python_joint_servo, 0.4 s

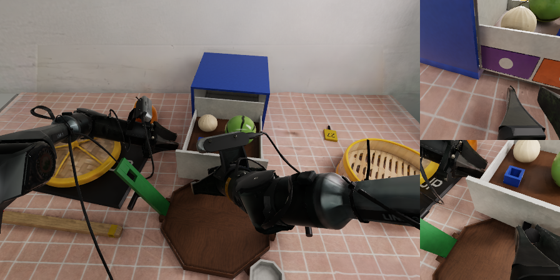R joints 52 107 -62 -81 26 105, 367 6 93, 73 22 -65, 29 -96 0, 17. L joints 3 147 -113 -72 73 115, 523 126 46, 17 -90 -41, -98 -19 0, 33. Camera 15 33 510, 74 -1 -67, -1 -100 1
right.servo_j([0.907, 1.873, -1.077, -1.422, 0.461, 1.825])
right.gripper.move(0.017)
left.servo_j([0.059, 2.564, -1.973, -1.255, 1.272, 2.006])
left.gripper.move(0.033)

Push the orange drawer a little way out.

right.gripper.move(0.002)
left.servo_j([0.066, 2.577, -1.991, -1.285, 1.284, 2.020])
